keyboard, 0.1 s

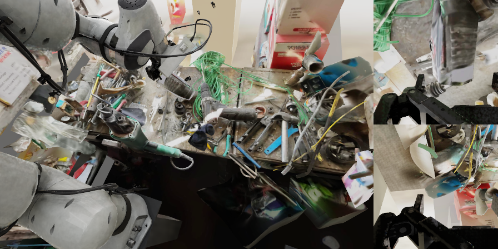R 431 307 162, 15 87 46, -94 -1 33, 88. L -165 544 558, -2 96 29, -65 21 -73, 88. Camera 700, -13 87 48, 99 15 0

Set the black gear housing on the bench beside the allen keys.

L> d2 f4 s5 i2 q2 j1
